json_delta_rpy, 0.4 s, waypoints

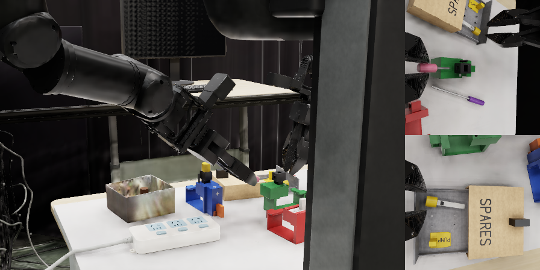R 392 -276 56, 4 31 -95, 99 -13 0, 25. L 283 -102 80, 5 -76 -64, -100 -7 0, 12. Camera -599 405 400, 89 -40 -21, -41 -91 0

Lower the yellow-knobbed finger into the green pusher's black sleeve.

{"right": {"position": {"x": 0.4, "y": 10.1, "z": -34.5}, "rotation": {"roll": -0.4, "pitch": 0.3, "yaw": 2.1}}, "left": {"grip": 0.00}}
